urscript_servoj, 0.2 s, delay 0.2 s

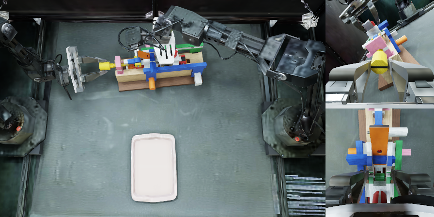R joints -29 25 -15 7 71 -36, 218 -17 133, -3 16 -99, 99 11 -1, 40. L joints 65 31 63 58 -92 37, 198 173 92, 12 -99 0, -83 -10 -55, 25. Camera -180 -17 993, 25 -1 -97, 1 -100 1
servoj([-0.5057, 0.4431, -0.2543, 0.1261, 1.2399, -0.6298]) # right
rq_move(90) # right
servoj([1.1280, 0.5334, 1.1021, 1.0077, -1.6052, 0.6408]) # left
rq_move(151) # left

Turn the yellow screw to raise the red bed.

rq_move(255) # right
servoj([1.1112, 0.5587, 1.1127, 0.9853, -1.6215, 1.3760]) # left
rq_move(255) # left
